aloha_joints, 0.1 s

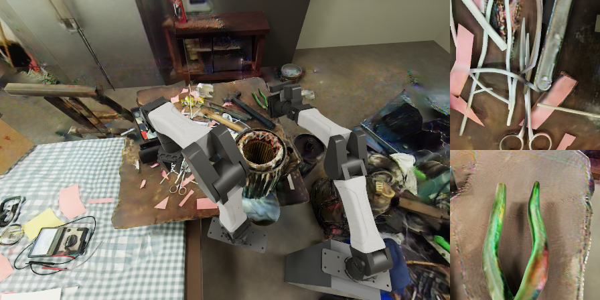R joints 29 153 130 -11 -7 -5, 583 163 14, 65 51 -55, 62 -79 0, 28. L joints 58 100 83 -74 0 54, 125 452 113, -1 -1 -100, 7 -100 1, 31. Camera -122 191 728, 51 15 -84, 27 -96 -1
[1.004, 1.740, 1.449, -1.289, 0.001, 0.937, 0.42, 0.512, 2.674, 2.274, -0.189, -0.124, -0.083, 0.38]

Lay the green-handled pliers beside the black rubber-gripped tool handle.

[0.953, 1.832, 1.390, -1.146, 0.003, 0.885, 0.43, 0.512, 2.675, 2.285, -0.207, -0.125, -0.081, 0.62]
